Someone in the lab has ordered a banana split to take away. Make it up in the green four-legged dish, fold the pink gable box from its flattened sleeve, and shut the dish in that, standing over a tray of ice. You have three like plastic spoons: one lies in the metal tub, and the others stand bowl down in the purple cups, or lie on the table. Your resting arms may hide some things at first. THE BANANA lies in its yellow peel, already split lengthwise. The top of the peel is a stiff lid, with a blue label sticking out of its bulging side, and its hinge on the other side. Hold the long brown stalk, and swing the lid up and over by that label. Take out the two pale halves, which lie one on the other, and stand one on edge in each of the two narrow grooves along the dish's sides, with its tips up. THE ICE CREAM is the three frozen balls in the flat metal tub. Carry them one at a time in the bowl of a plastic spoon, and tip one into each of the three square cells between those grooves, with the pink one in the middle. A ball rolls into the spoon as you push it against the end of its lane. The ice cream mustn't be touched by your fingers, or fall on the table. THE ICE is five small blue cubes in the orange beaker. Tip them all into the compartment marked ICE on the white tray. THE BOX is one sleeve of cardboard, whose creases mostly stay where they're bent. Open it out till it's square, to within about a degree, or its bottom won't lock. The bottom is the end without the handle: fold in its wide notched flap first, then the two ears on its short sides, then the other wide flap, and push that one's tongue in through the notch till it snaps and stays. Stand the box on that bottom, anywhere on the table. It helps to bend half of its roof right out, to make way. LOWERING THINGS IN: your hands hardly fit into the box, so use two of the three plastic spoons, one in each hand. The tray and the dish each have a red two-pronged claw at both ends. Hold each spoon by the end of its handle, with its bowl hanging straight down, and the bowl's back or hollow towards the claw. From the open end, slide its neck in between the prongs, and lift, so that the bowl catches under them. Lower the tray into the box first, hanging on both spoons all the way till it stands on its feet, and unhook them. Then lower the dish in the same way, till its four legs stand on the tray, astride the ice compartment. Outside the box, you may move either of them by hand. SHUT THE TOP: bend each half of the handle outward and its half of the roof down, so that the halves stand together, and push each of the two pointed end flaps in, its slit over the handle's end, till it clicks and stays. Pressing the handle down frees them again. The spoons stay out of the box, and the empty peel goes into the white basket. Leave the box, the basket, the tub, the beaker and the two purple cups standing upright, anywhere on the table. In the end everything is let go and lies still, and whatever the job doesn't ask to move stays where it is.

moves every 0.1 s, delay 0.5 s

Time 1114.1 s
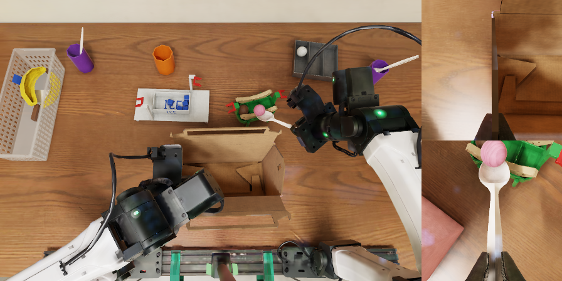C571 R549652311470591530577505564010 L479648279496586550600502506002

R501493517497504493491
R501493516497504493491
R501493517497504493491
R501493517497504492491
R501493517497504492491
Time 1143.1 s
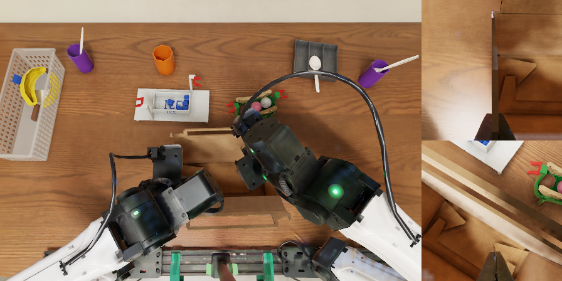C571 R516638294467581549583500556000 L479648279496586550600502506002

R499497496501496501500
R499496496501496501500
R499496496501497501500
R499496496501497502500
R499496496501497502500
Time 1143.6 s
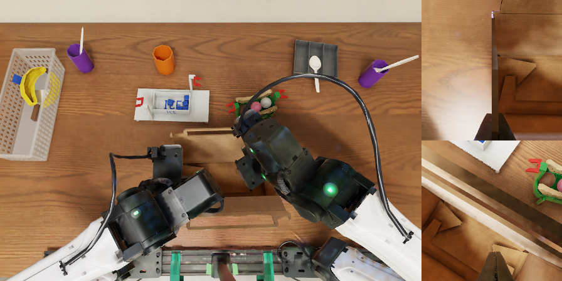C571 R517641294468581549583499555000 L479648279496586550600502506002

R499496497
R499498499
hold
hold
hold
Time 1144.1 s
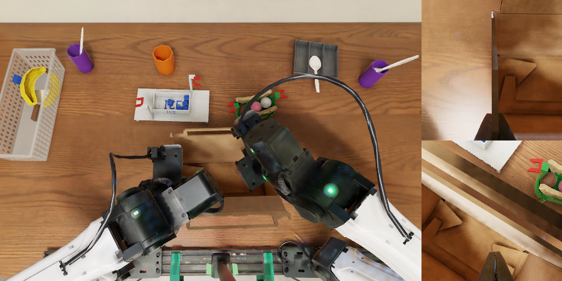C571 R516641294467581549582500557000 L479648279496586550600502506002

R500497510
R499493519
R497494527
R493491531
R493495531
R493498531
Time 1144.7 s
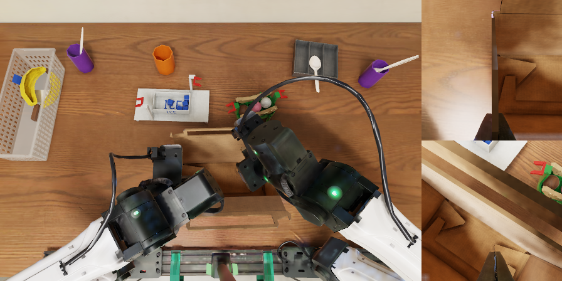C571 R516640294465580549581500558000 L479648279496586550600502506002

R494504528
R494509526
R495515521
R496523516
R499522507
